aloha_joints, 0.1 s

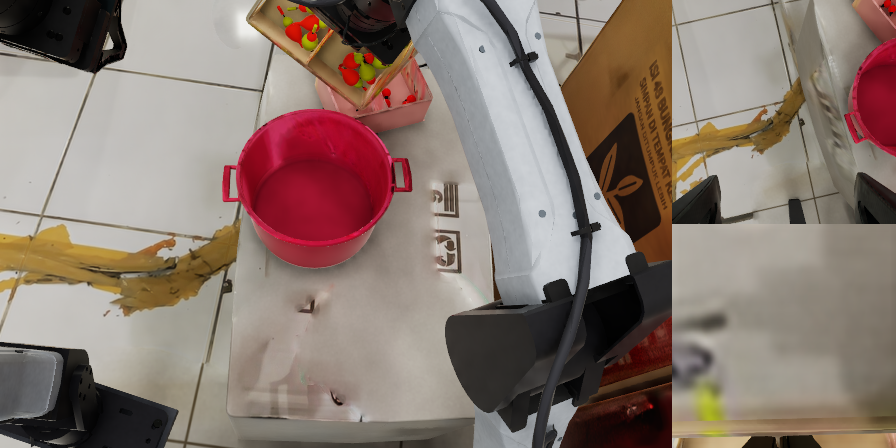R joints 37 122 137 -72 5 52, 416 70 610, 49 27 -83, -17 -90 -40, 2. L joints 12 78 98 -85 7 12, 276 270 643, 44 -3 -90, -2 -100 2, 66. Camera -6 -5 1049, 42 4 -91, 29 -95 10
[0.218, 1.361, 1.714, -1.479, 0.125, 0.205, 0.67, 0.653, 2.122, 2.395, -1.252, 0.084, 0.910, 0.02]

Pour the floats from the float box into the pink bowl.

[0.218, 1.361, 1.714, -1.479, 0.125, 0.205, 0.66, 0.652, 2.111, 2.389, -1.253, 0.081, 0.910, 0.00]
